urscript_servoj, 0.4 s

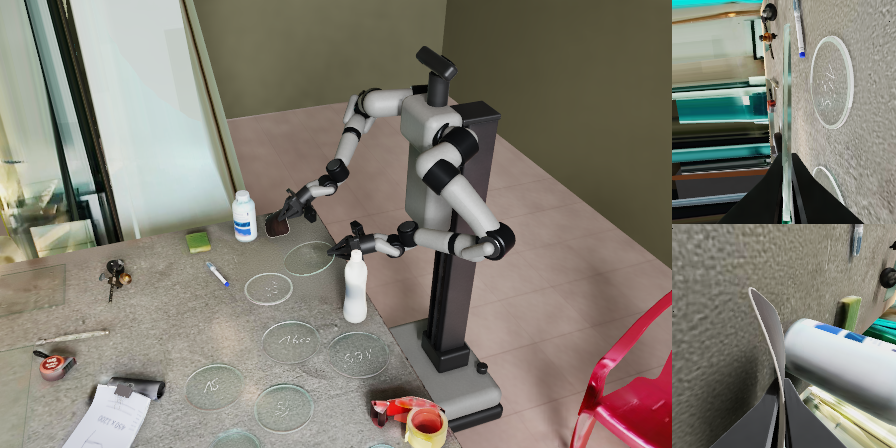R joints 3 73 -42 -137 -41 46 -10, 409 -217 71, 79 2 -62, 62 5 79, 3. L joints 20 60 -51 -140 -78 43 6, 337 72 115, 94 -26 -22, -21 6 -98, 5. Camera 840 1496 1251, -28 -78 -56, -94 34 0
servoj([0.0514, 1.2672, -0.7301, -2.3887, -0.7226, 0.7944, -0.1692]) # right
rq_move(247) # right
servoj([0.3534, 1.0557, -0.8984, -2.4394, -1.3661, 0.7566, 0.1000]) # left
rq_move(242) # left

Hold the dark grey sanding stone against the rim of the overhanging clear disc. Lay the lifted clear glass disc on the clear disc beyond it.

servoj([-0.0545, 1.4604, -0.7322, -2.4573, -0.6319, 0.5295, -0.2718]) # right
rq_move(255) # right
servoj([0.3465, 1.0492, -0.8969, -2.4368, -1.3666, 0.7576, 0.0907]) # left
rq_move(255) # left
